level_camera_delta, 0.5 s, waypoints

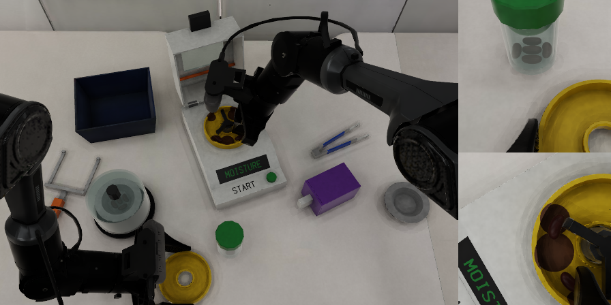R 17 640 412, -34 94 5, 17 1 99, 18. L -75 694 157, 79 61 9, 11 0 -99, 86. Camera 713, 0 87 49, 100 0 0

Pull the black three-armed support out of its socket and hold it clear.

R501498502501500500499 L499495500499500501514
